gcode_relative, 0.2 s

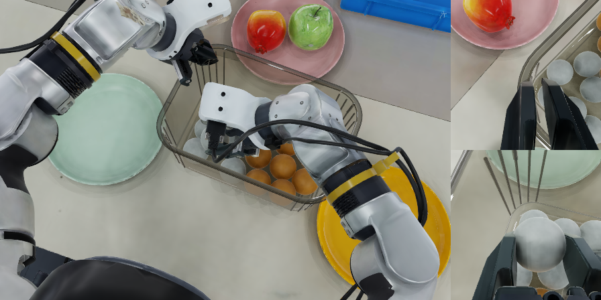R 305 59 82, -13 67 -73, 98 19 0, 33. L 414 97 122, 39 -46 -80, -75 -66 1, 7. Camera 68 -43 695, 35 12 -93, 33 -94 0

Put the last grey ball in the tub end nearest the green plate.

T1 G91 G1 X-0.3 Y0.1 Z-11.8 A-0.4 B0.2 C1.2 S22.0
T2 G91 G1 X0.0 Y0.0 Z0.0 A0.0 B0.0 C0.0 S0.0
